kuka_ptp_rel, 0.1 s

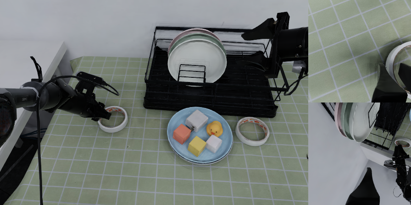R joints -3 110 -83 70 53 51, 484 -166 263, 53 71 -46, -83 31 -47, 59. L joints -1 130 -81 -41 20 57, 509 221 27, 45 -23 -86, -48 -88 -1, 26. Camera 21 35 615, 66 2 -75, -1 -100 -4

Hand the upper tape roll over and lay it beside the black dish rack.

R: GRIP(59.5)
L: PTP_REL {A1 0.67, A2 -3.64, A3 0.85, A4 2.76, A5 2.57, A6 -2.75}
L: GRIP(60.1)
